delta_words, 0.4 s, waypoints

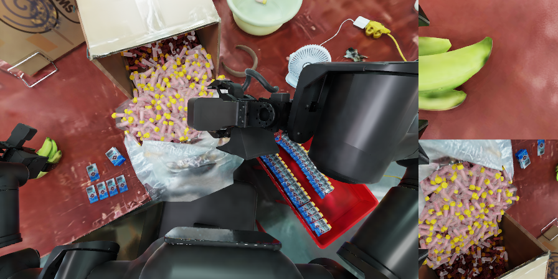R 1 415 166, -54 76 36, 2 -42 91, 92. L -685 737 72, -3 99 13, 88 9 -46, 103. Camera 752, 0 98 20, 100 0 0

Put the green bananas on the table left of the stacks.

R up 1 tipaway 0 close 1 L down 5 away 1 tipaway 0 open 1
